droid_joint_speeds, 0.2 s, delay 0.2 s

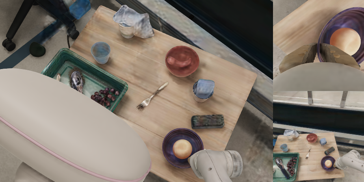R joints -40 40 55 108 -32 43 -116, 385 -208 52, 15 22 -97, 54 80 26, 5. Camera 39 -147 1310, 38 19 -91, 45 -89 0

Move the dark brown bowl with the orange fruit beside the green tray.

[-0.02, -0.06, 0.03, -0.01, 0.09, 0.06, -0.05, 1.00]
